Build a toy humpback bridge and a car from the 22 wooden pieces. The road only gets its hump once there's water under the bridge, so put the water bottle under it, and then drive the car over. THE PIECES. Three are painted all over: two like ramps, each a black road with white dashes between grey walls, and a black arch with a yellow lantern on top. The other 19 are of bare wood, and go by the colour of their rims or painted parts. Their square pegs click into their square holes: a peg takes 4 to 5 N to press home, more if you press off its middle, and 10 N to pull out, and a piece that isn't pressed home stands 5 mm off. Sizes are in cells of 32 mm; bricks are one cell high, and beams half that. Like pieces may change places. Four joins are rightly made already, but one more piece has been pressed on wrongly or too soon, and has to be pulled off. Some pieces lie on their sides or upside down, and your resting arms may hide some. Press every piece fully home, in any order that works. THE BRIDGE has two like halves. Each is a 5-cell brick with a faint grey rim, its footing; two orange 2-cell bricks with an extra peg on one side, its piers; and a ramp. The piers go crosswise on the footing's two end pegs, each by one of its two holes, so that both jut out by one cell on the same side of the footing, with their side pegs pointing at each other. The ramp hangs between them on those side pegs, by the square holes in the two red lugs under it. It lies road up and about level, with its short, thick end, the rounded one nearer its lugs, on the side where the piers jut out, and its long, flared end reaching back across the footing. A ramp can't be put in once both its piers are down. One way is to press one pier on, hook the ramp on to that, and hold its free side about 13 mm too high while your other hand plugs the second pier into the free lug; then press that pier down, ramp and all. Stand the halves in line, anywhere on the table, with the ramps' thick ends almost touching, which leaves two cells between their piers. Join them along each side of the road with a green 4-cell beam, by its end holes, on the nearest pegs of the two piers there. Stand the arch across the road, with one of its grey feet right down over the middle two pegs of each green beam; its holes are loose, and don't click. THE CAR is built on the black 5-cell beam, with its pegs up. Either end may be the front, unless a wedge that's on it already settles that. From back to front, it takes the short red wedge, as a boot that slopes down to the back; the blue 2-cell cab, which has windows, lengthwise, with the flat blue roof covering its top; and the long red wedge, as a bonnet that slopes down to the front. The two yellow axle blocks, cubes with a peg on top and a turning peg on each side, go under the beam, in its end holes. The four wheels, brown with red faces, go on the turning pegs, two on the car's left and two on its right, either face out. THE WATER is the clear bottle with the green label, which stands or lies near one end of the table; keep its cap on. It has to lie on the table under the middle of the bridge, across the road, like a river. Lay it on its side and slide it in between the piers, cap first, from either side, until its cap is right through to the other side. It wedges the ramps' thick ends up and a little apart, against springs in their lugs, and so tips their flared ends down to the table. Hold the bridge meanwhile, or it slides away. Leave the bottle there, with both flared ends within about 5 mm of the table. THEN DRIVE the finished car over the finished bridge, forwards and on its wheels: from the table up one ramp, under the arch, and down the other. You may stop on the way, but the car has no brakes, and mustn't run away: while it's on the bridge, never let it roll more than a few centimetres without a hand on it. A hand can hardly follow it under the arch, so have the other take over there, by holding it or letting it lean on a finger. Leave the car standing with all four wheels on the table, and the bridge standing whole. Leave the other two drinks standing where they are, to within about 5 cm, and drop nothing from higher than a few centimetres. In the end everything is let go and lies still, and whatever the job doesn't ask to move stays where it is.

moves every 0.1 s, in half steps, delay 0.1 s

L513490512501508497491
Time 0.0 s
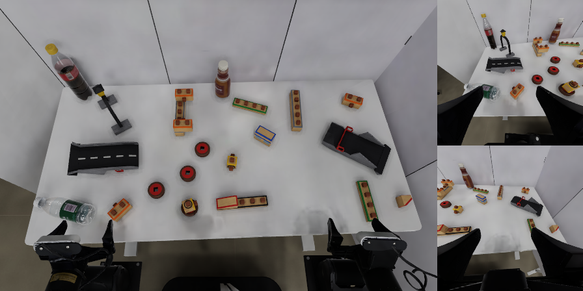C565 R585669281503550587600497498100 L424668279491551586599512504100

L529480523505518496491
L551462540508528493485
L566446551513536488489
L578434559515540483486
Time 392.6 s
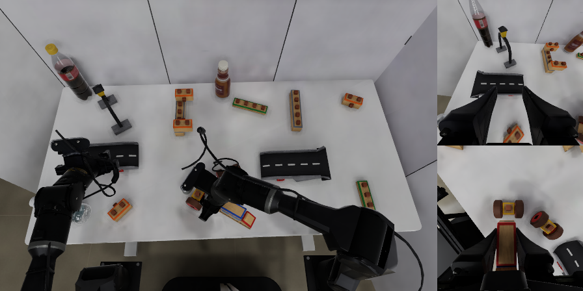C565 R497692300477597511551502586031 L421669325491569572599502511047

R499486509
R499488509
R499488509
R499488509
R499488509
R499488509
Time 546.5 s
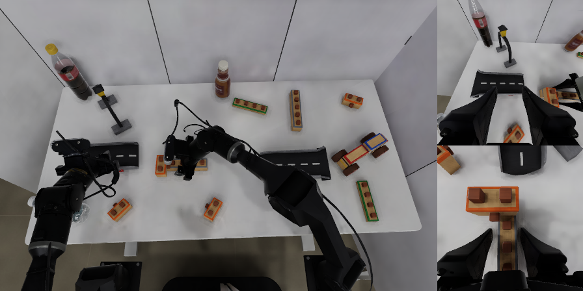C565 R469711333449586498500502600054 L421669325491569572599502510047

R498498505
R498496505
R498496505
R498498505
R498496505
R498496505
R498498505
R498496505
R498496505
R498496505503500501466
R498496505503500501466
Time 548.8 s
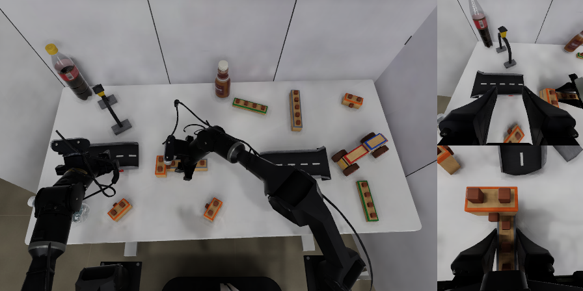C565 R469711333448586498500502600032 L421669325491568572599502510047

R500498504
hold
hold
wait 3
R501472502
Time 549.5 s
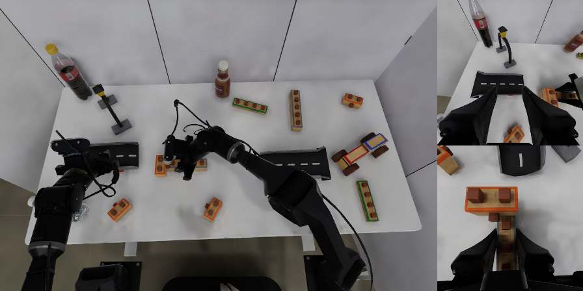C565 R469711333448585499500501600032 L421669325491568572599502510047

R502446499500500496490
R517434500497514493490
R530428499496526491490
R540434499494538490490
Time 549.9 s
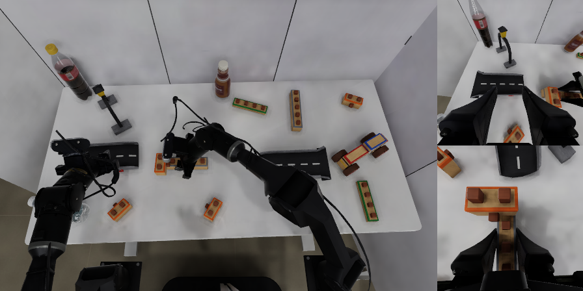C565 R470706333451587501504502600032 L421669325491568572599502510047

R549440497494542490490
R555448497493546488490
R557450496494548490490
R558450498494548491490
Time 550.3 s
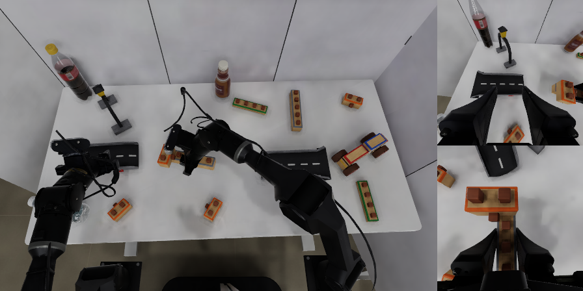C565 R477698334458590510528503596032 L421669325491568572599502510047

R558450498497548493490
R558448500498548494490
R558448500500548496490
R558452500501550497490
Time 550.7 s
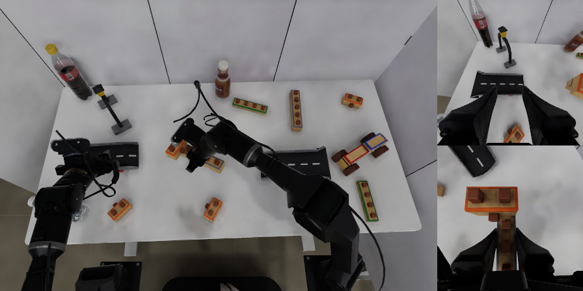C565 R486691334465592519553502585032 L421669325491568572599502510047

R559454502502550499490
R558472504502550499490
R557488507502550499490
R557512507504550498490
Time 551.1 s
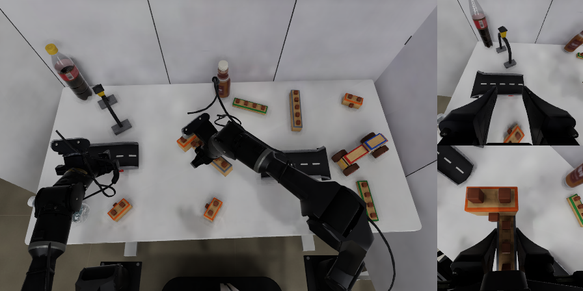C565 R495686334473592529574500567032 L421669325491568572599502510047

R553526509504550498490
R551532509506548500490
R551532509507548501490
R552532507510548503490
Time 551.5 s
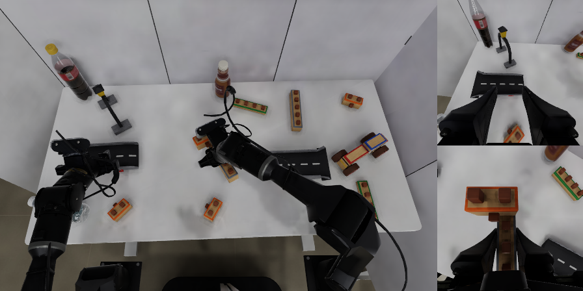C565 R504692334485592535590497544032 L421669325491568573599502510047

R554532504510550504490
R555532502511548506490
R551528499512544508490
R537516500511532506490
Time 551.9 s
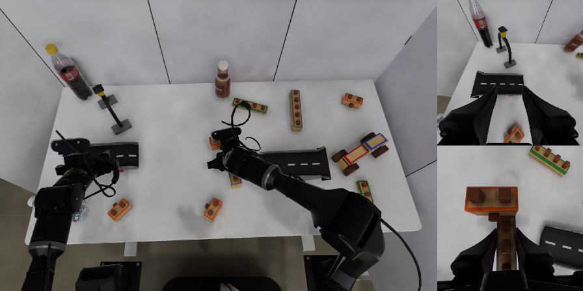C565 R513700334495591542598497519032 L421669325491568573599502510047

R528512499511526506490
R526510500509520507490
R525510498509520505490
R518502501506514504490
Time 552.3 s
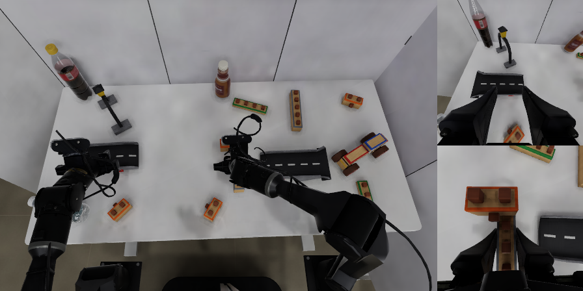C565 R518704333499588547600499504032 L421669325491568573599502510047

R510502504505508502490
R506504504
R504506505
R506510504
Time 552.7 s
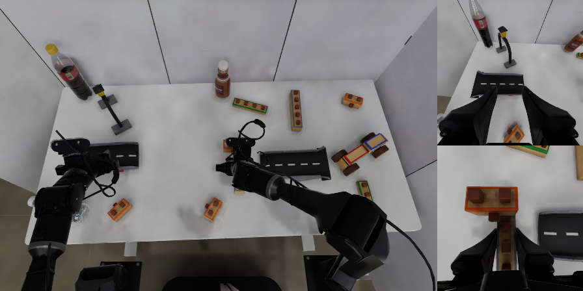C565 R519706332499588548600501499032 L421669325491568573599502510047

R506512504
R506516504
R506512504
R506506504
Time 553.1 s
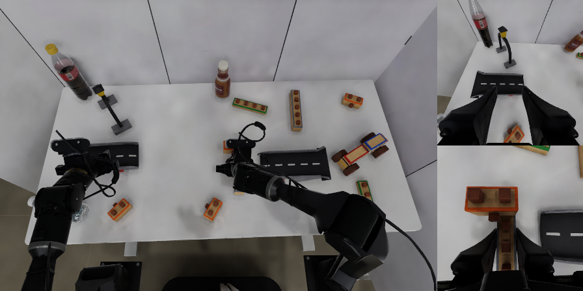C565 R519708332499587549600502499032 L421669325491568573599502510047

R506502504
R506502504
R506502504
R506502504
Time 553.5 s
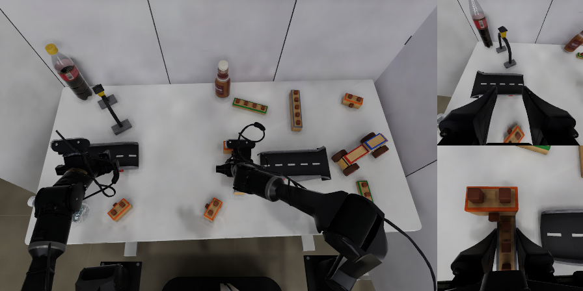C565 R519708333499587549600502499032 L421669325491568573599502510047

R505500502
R505500502
R505500502
R505500502
R505500502
R505500502
R505500502
R505500502
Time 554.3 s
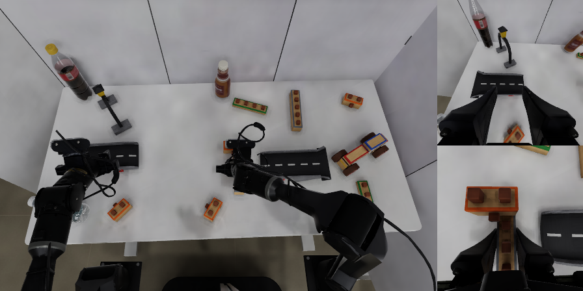C565 R519708333499587549600501500032 L421669325491568573599502510047

hold
R502506499
R500512500
R500512500
R501516497
R499516498
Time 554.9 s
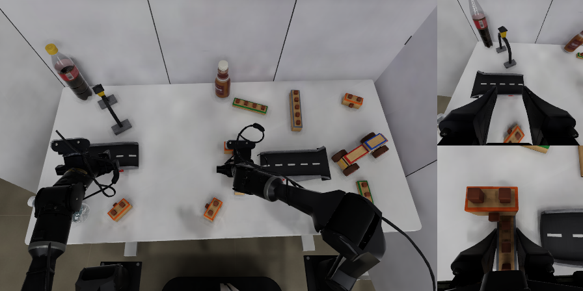C565 R520710333501587549600500499032 L421669325491568573599502510047

R497514497
R495508498
R497506497
R497506497497498499517
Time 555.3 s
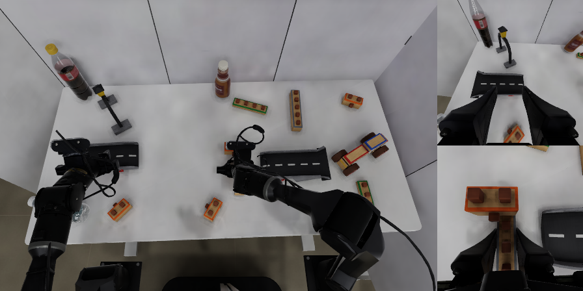C565 R520711333501587550600500498032 L421669325491568573599502510047

R498506496497498499517
R498506496497498499512
R497504497
R497504497
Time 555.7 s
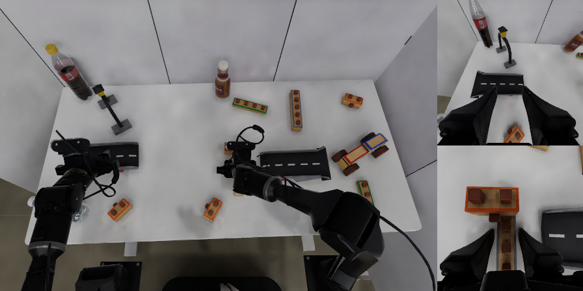C565 R520711333501587550600500499047 L421669325491568573599502510047

R497504497
R497504497
R497504497
R497502497
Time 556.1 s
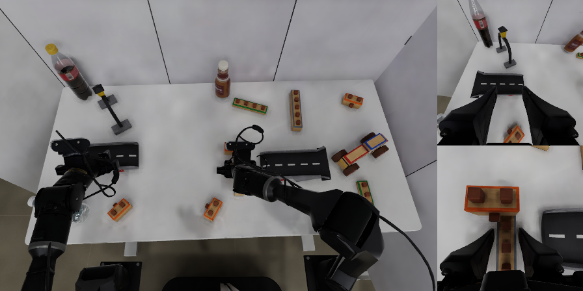C565 R520711333501587549600499499047 L421669325491568573599502510047

R497502499
hold
hold
hold
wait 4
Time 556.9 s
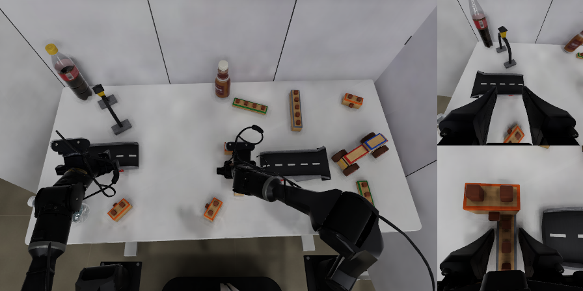C565 R520712332501587549600499499047 L421669325491568573599502510047

hold
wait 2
R500474489
R501448480
R494418470500492496500
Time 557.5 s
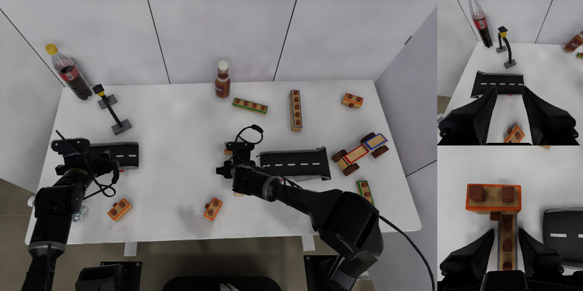C565 R519710332500587548600500500047 L421669325491568573599502510047

R489402463500484494500
R482402456494470491500
R476408451492462490500
R474416446490456491508
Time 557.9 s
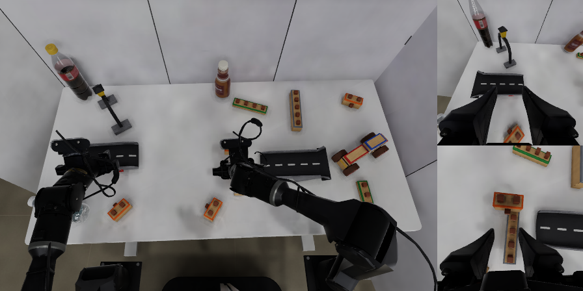C565 R516696327497588547599498511047 L421669325491568573599502510047

R475422443488454492508
R476430441489452494512
R478436440490452496508
R476468441490452496512
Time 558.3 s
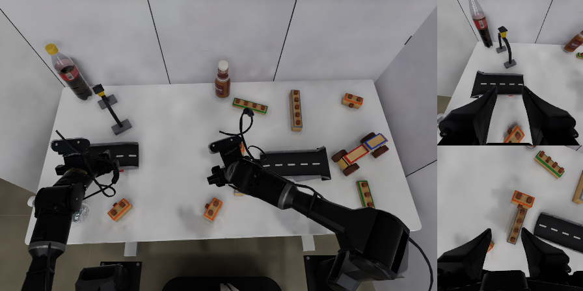C565 R511684319489591539593496536060 L421669325491568573599502510047

R470498443489452494509
R469532446490452491512
R469552446490452491508
R478546462493466494500
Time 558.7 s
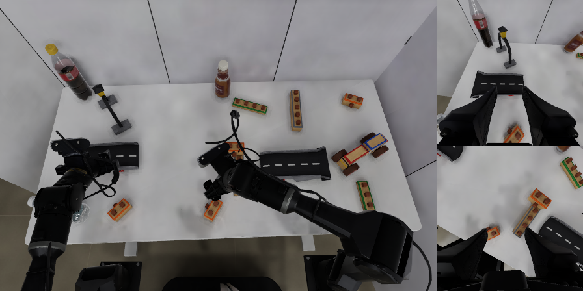C565 R506683310482594530580497560075 L421669325491568573599502510047

R482552460491468495509
R482552462491470495509
R485552463494470496505
R488548464494474496500
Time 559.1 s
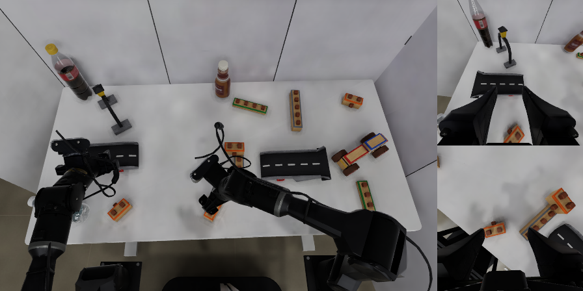C565 R502691305480595522568497574085 L421669325491568573599502510047

R490540470495478498500
R491534473495482498500
R495530476497486497500
R496524480497490497500
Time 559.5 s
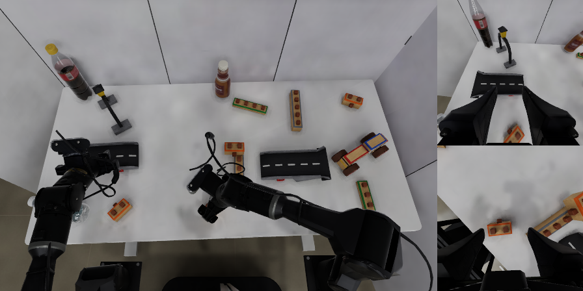C565 R500696301478596517558499581085 L421669325491568573599502510047

R500520483497490497500
R500520483497490499500
R500522483497490499500
R499524481497490499500
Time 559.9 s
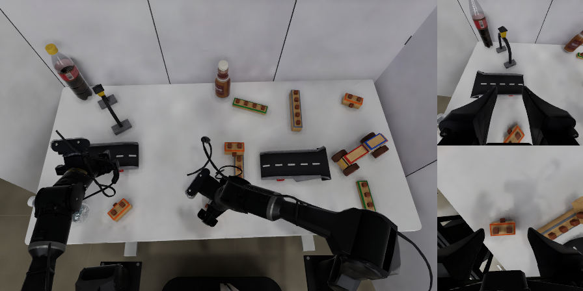C565 R500698299478596515554499584085 L421669325491568573599502510047

R500520483497492497500
R501516487497496497500
R503510490
R503508492
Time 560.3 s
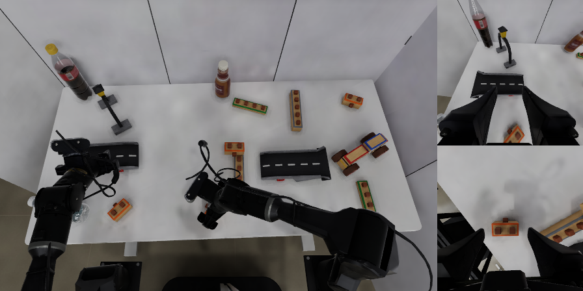C565 R499700297478597513551500586085 L421669325491568573599502510047

R504506494
R504506494
R504506494
R504506494
R504508494
R504508494
R504506494
R502504495
R502504495
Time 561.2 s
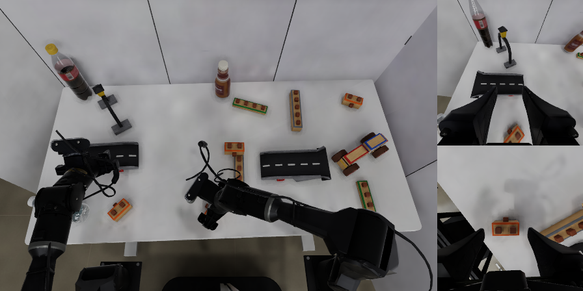C565 R499701297478597513551500586085 L421669325491568573599502510047

R501502497
R501504497
R501504497
R503504497
R501502497
R501502497
R501502497
R501502497
hold
R499520498501500502500
R497534499502502506500
R497534499502502506500
R494532502
R493526505
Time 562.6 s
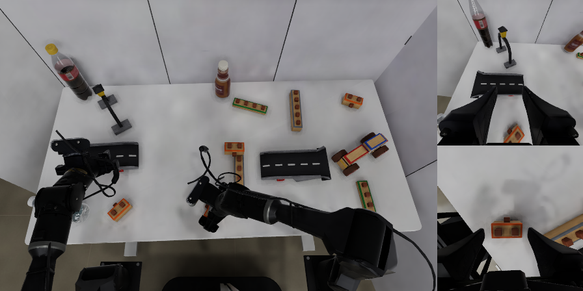C565 R499705296477596513551501586085 L421669325491568573599502510047

R496524506
R498516505
R498514505
R499514507
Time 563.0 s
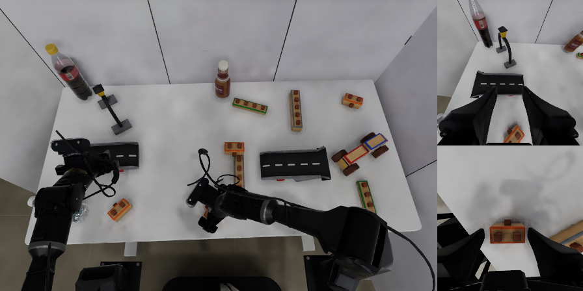C565 R499709296476596513551501586085 L421669325491568573599502510047

R499518507
R500518506
R500514506
R500508506
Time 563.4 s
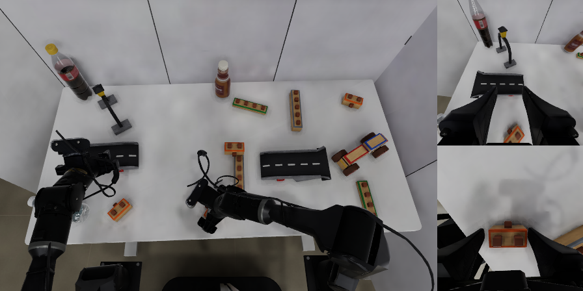C565 R498711296476596513551501586085 L421669325491568573599502510047

R500504506
R503502507
R503502507
R502502506
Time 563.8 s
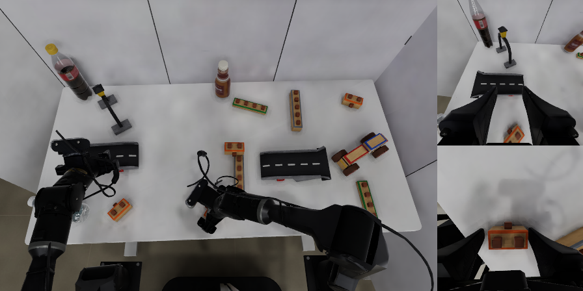C565 R498712296476596513551501586085 L421669325491568573599502510047

R502502506
R502502506
R502500506
R502500504
R502500504
R502500506
R504500505
R504500505
R502500506
R502500506502502499466
R502500504502500499466
R502500504502500499479
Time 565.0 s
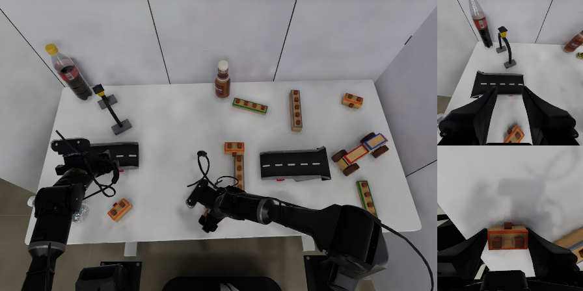C565 R498712296476596513551501586068 L421669325491568573599502510047

R502500506502500499489
R502500506502500499489
R502500506502500499489
R502500506
R502500506
R502500504
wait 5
R503476503499502498490
R503452503
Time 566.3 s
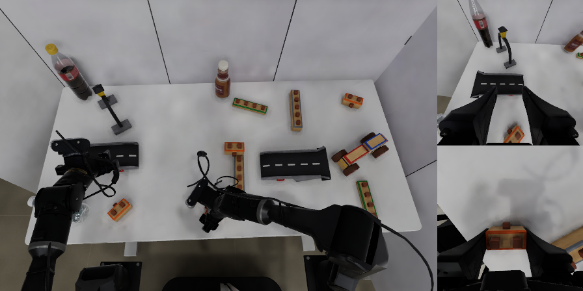C565 R498712296476596513551501586063 L421669325491568573599502510047

R525438514498514496490
R545432525499528498490
R560438532499538498490
R569442532498544496490
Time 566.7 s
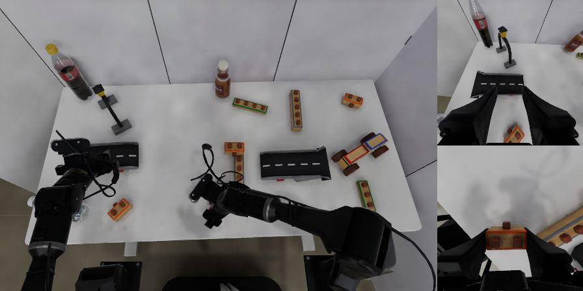C565 R503705299481597515558499581063 L421669325491568573599502510047

R550458521497532499490
R554460517497532499490
R561458518497536499490
R550468512497530499490
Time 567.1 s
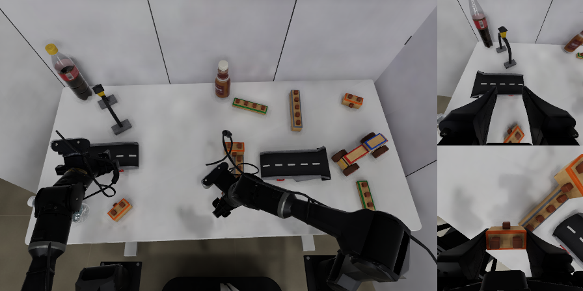C565 R512699303485597518573498569063 L421669325491568573599502510047

R558474511499532498490
R567476510499536498490
R579490513499544498490
R581506514501546497490
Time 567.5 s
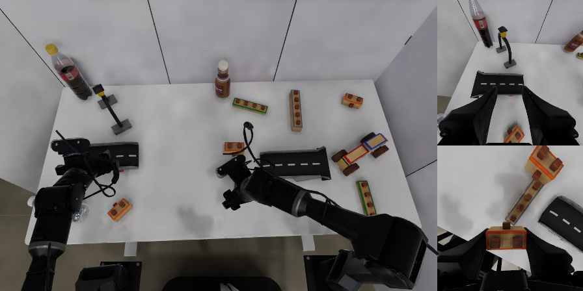C565 R521695306490597521584497554063 L421669325491568573599502510047

R581526512501546497490
R578534511501546497490
R549522508503532501490
R545522503503530503490
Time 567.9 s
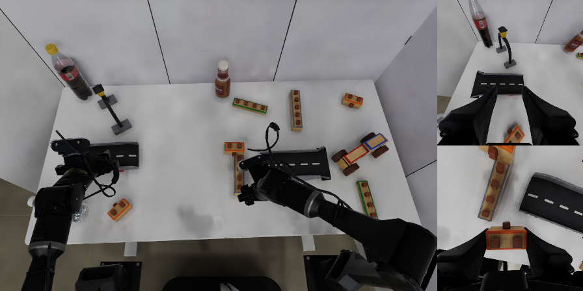C565 R535699308500597523595493531063 L421669325491568573599502510047

R544522502503528503490
R544522502503528503490
R539518501503524503490
R532514500503520503490
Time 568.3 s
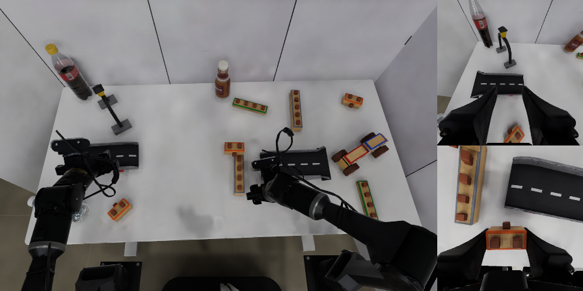C565 R542704308504597524598492516063 L421669325491568573599502510047

R528512499502518504490
R523508497502516504490
R516504498502512504490
R514502497501510502490
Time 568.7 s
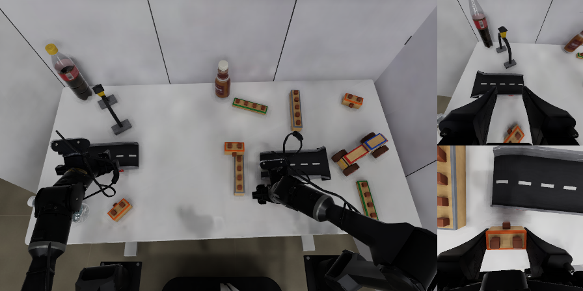C565 R547706308506597524599492507063 L421669325491568573599502510047

R514504498501508502490
R514504498501510502490
R516504498501510502490
R512502497501508502490
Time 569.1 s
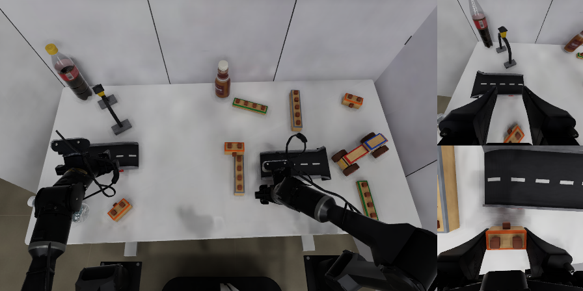C565 R549708307507597524600492503063 L421669325491568573599502510047

R507500497502506504490
R504498498
R501496497
R502494499
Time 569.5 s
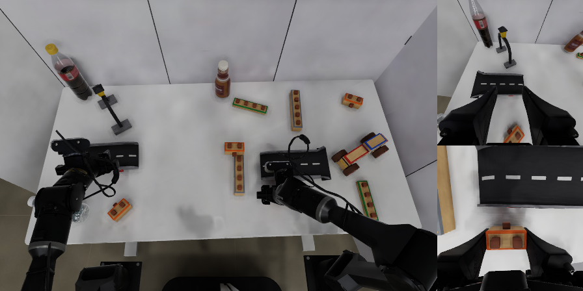C565 R550709307507597524600492501063 L421669325491568573599502510047

R501496497
R501496497
R499496498
R499496498
R499496498
R499496498
R499496498
R499496498
R499496498
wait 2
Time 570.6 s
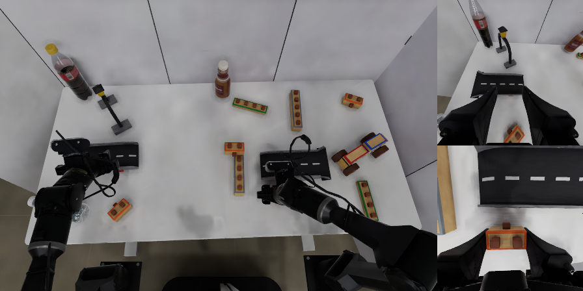C565 R550708307507597525600493500063 L421669325491568573599502510047

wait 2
R507506501500502500490
R515512505502504499490
R520518507
R518518508504504500490
R514514507
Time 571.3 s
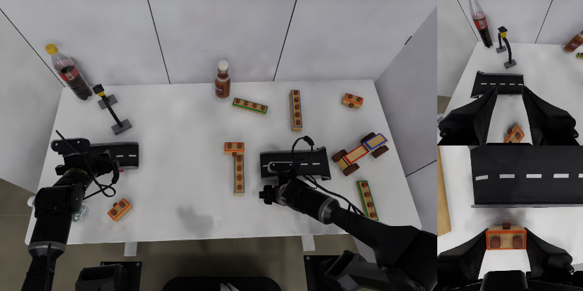C565 R552710307507597525600493498063 L421669325491568573599502510047

R507508512
R503504518
R502502514
R500502517
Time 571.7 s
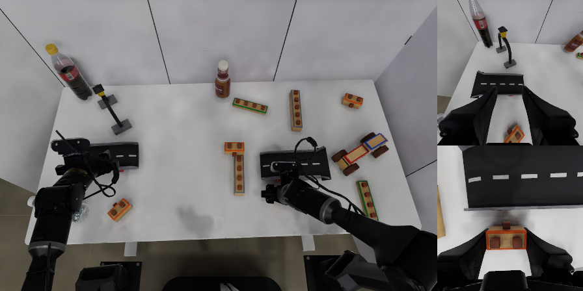C565 R554711309507596526600494496063 L421669325491568573599502510047

R498500522
R498500520
R493498516
R494498511
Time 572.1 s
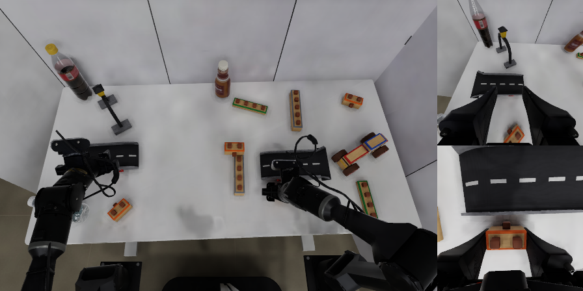C565 R554711310507596526600494496063 L421669325491568573599502510047

R496498510
R495498509
R495500509
R495498509
R495498509
R495498509
R495498509
R495500509
R497500508
R498500505
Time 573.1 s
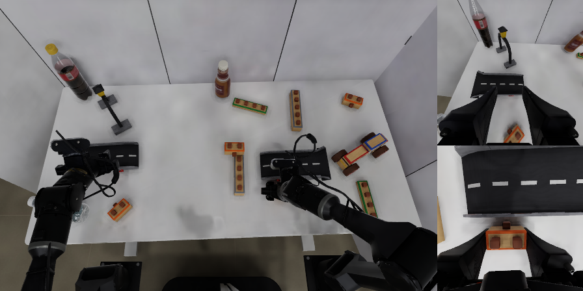C565 R554711311507596526600494496063 L421669325491568573599502510047

R498500505
R497500503
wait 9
R503498501
hold
R503498503
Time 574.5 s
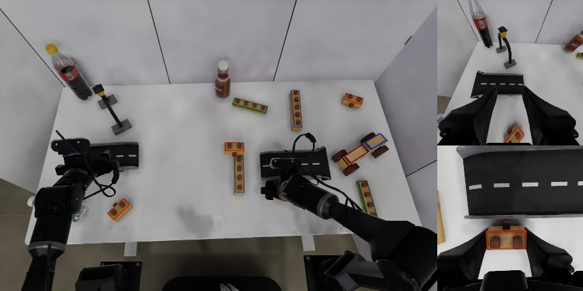C565 R553711311507596527600494497063 L421669325491568573599502510047

R502498506
R502498506
R501500508
R502500506
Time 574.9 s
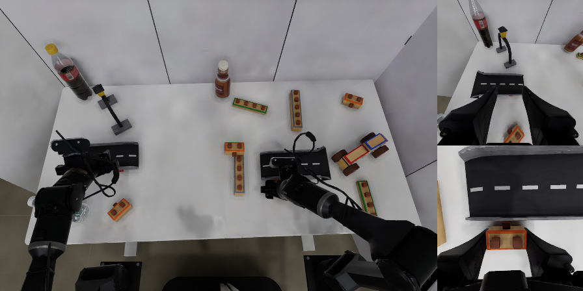C565 R553711312507596527600494497063 L421669325491568573599502510047

hold
hold
hold
hold
